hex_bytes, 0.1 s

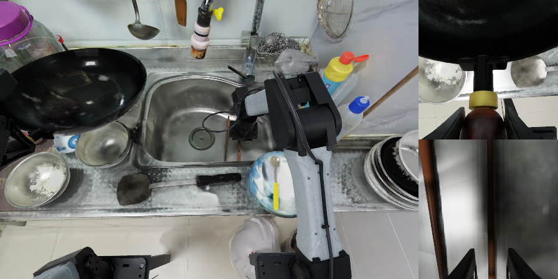R 125 712 385, 1 99 11, 100 0 -7, 26. L -310 291 143, -3 94 33, 100 5 -5, 32. Camera 754, 0 88 47, 100 0 0

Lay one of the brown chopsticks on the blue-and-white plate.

7F980886B800800800BC4800800800800800800FFF
